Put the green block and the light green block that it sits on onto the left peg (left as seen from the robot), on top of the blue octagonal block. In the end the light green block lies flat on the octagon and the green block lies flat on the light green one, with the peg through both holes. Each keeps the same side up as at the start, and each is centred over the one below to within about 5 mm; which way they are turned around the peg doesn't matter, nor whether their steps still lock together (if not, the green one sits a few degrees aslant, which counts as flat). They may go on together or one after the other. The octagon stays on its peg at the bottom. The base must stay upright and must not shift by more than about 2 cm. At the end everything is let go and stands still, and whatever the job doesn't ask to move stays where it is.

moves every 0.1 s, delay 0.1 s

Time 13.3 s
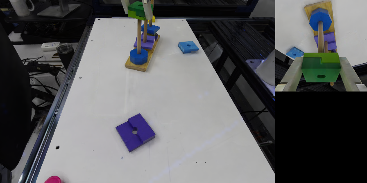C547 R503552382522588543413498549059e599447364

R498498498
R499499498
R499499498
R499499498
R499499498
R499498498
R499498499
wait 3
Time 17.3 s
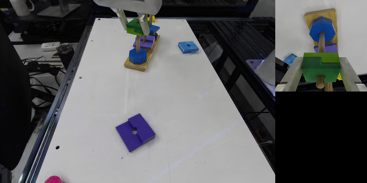C547 R502565382525588541412503547059e591451364

R499514501502502504490
R499514501502501504490
R499514501502501504490
R499514501502501505490
R499513501502501505490
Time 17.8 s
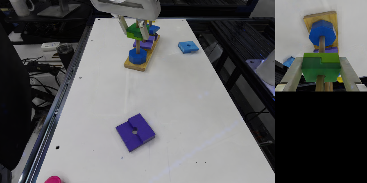C547 R502569382525588541412503548059e589453364

R499511501502501504490
R500511501502501504490
R500511501502501504490
R499512502502501504490
R499513502502501504490
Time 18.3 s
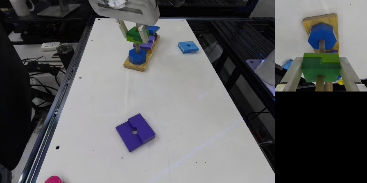C547 R502573382525588540412503548059e588454364

R499514502502501504490
R499514502502500504490
R500513502502500505490
R500513502502500505490
R500513502503501505490
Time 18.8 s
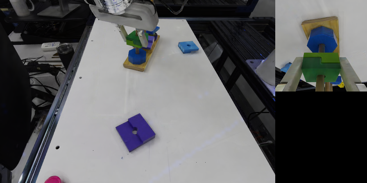C547 R502577382525588540412504548059e586455364

R500513502503501504490
R500513502503500504490
R500513502503500504490
R500513503503500504490
R500510503503500504490
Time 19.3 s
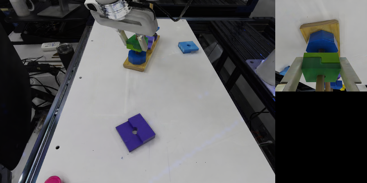C547 R502580382526588539413504548059e585456364

R500510503503500504490
R499510503503500504490
R499511503503500504490
R499512503503500504490
R499509503503500504490
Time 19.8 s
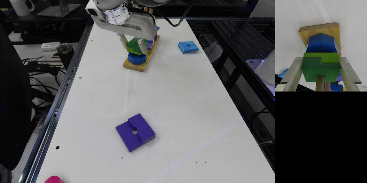C547 R502583382526588539413504549059e584458364

R499509503503500504490
R499509503504500505490
R499509503504500505490
R499510503504500504490
R499510504503499504490
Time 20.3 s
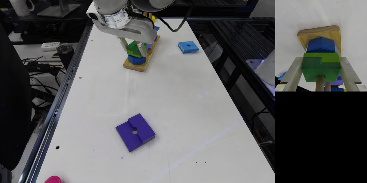C547 R502586381526588539413504549059e582459364

R499510504503499504490
R499512503503499504490
R499514503503499504490
R499517503503499504490
R499520503503499504490
R500500500500500500490
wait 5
R500500500500500500518
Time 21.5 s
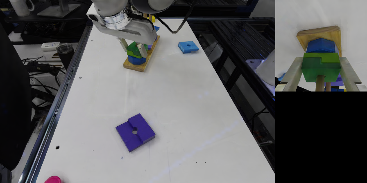C547 R502587382526588539413504549059e582459364

R500500500500500500518
R500500500500500500515
hold
hold
hold
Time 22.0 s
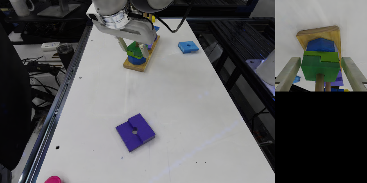C547 R502587382526588539413504550075e582459365

hold
R500496497
R498491494
R496482490
R494475487
R492466483
R491458480
